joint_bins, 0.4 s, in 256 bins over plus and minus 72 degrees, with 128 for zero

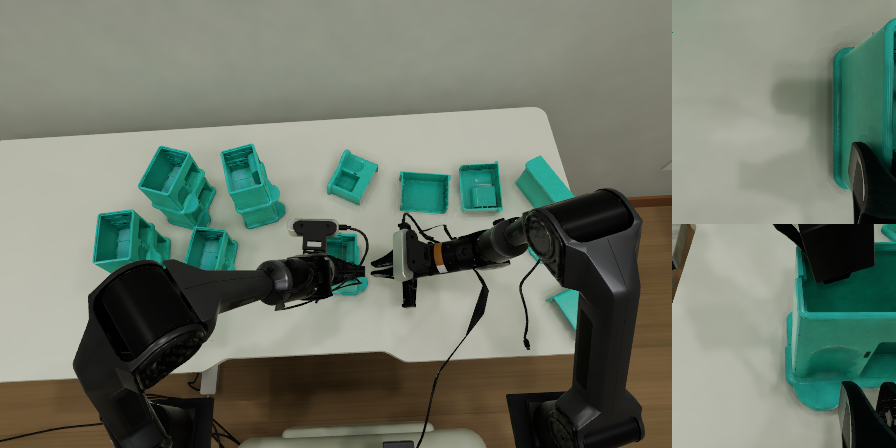R joints 17 130 -47 -78 -56 11, 275 -46 60, 2 85 -52, 100 -3 0, 13. L joints -50 114 -55 43 28 -87, 276 62 68, 35 -1 -94, -3 -100 0, 2. Camera 25 8 852, 40 3 -91, -1 -100 -4

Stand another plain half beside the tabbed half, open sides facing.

128 128 128 128 128 128 32 128 128 129 129 127 127 0
